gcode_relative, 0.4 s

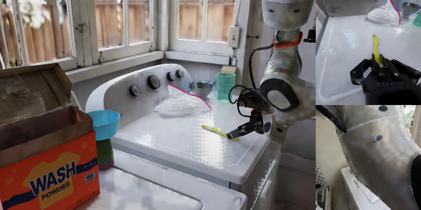R 442 -420 17, 76 -15 -63, -19 -98 0, 21. Camera 92 458 462, 58 -74 -34, -78 -62 0

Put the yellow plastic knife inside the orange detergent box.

G91 G1 X8.8 Y23.7 Z59.6 A-1.8 B3.6 C9.3 S0.3
